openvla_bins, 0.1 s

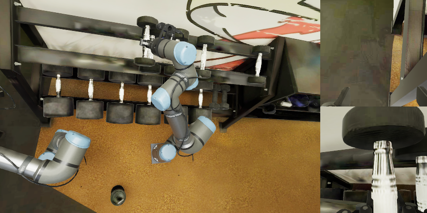R -71 -305 843, -52 -41 75, 82 2 58, 29. L -888 -73 937, -23 -23 95, 97 -4 22, 88. Camera 1530, 24 -27 -93

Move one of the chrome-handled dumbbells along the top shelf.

110 125 140 128 129 128 53 128 128 128 128 128 128 255
